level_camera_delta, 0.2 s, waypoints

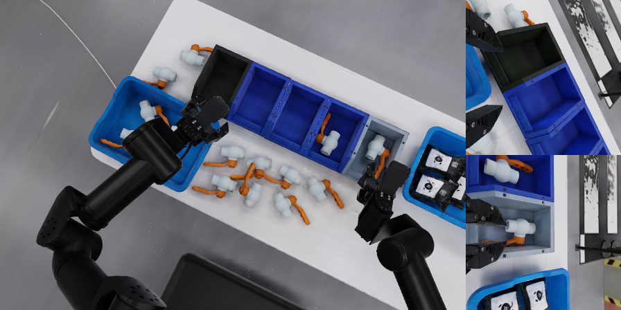R 398 1306 212, 29 74 61, 90 0 -43, 27. L -49 1288 369, 34 78 52, 63 22 -74, 84. Camera 1410, 0 98 19, 100 0 0

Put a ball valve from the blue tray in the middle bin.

R535520490504500498499 L460500470504531515501
